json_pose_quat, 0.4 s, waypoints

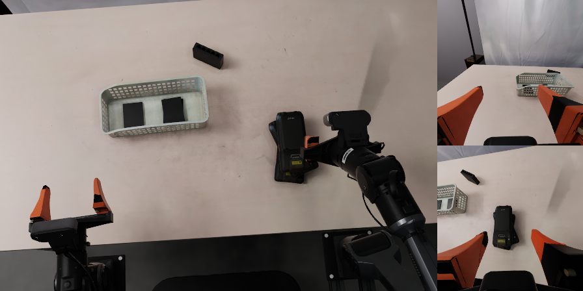R 239 -242 188, 53 12 -84, 1 -99 -13, 81. L 185 303 199, 99 3 -15, 3 -100 3, 100. Camera 2 17 1105, 26 -3 -96, -10 -99 0
{"right": {"position": [0.239, -0.242, 0.188], "rotation": [0.065, -0.959, 0.014, -0.276], "gripper": 0.081}, "left": {"position": [0.185, 0.303, 0.199], "rotation": [0.001, 0.757, 0.024, 0.652], "gripper": 0.100}}

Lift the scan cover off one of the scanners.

{"right": {"position": [0.297, -0.200, 0.106], "rotation": [0.006, -1.000, 0.013, -0.012], "gripper": 0.080}}
